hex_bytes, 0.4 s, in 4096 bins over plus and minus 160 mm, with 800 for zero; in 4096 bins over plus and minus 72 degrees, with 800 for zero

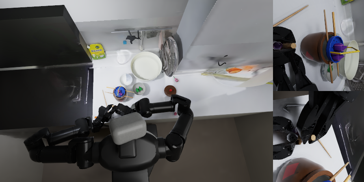R -178 1187 205, -65 70 29, 41 0 91, 22. L -200 1148 221, 35 63 69, 90 -3 -43, 14. Camera 1219, -1 96 29, 100 1 0

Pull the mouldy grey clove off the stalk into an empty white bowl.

7CB7F97F28017F9800E727E87BD8088087FA802FFF
